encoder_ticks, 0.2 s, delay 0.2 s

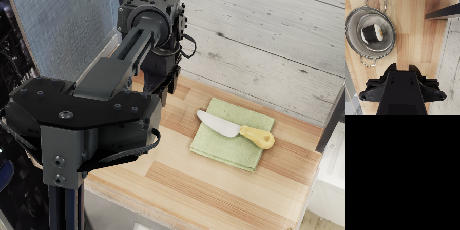R joints 15 27 -5 4 68 -78, 373 102 63, -3 1 -100, 100 0 -3, 25. Camera -5 -104 606, 52 26 -81, 45 -89 0
2215,2353,1994,2094,2823,1163,25

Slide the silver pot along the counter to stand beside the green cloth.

2323,2355,1991,2090,2808,1253,25
